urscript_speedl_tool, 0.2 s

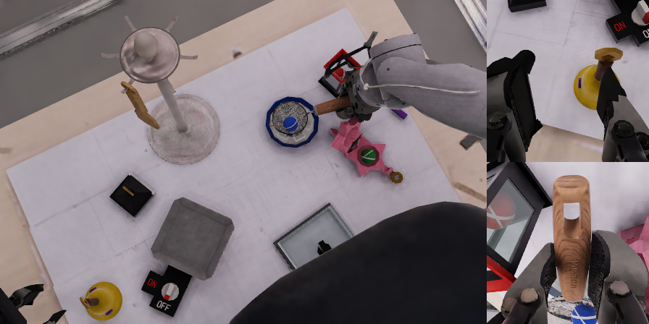R 200 1076 354, -16 98 13, 27 18 -95, 23. L -314 966 -25, 60 54 59, 67 6 -74, 40. Camera 1134, 0 98 21, 100 0 0

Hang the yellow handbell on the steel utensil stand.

speedl(in_tool([0.000, 0.000, 0.000, 0.00, 0.00, 0.00]), a=5) # right
rq_move(237) # right
speedl(in_tool([-0.071, 0.047, -0.009, -0.11, 0.05, -0.03]), a=5) # left
rq_move(170) # left
